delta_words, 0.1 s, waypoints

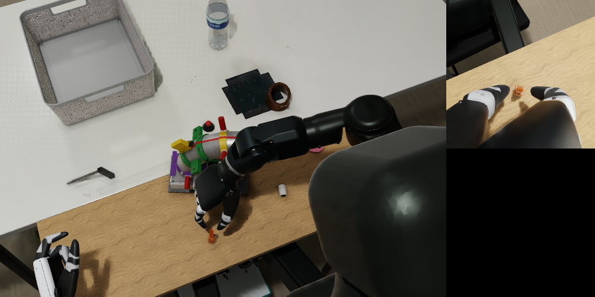R -27 1023 353, -7 84 -55, -100 -5 6, 23, tips -21 52 217, -14 92 210, -21 60 145, -42 70 137, -64 81 133. L -286 858 277, 39 -67 63, -79 11 61, 18, tips 24 99 183, 18 138 181, 26 99 132, 45 106 120, 66 117 112. Camera 1107, 0 88 48, 100 0 0

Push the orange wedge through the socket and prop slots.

R down 2 tipaway 0 close 3t500500500i500500500 L right 0 tipaway 0 open 8t500501500i500499500
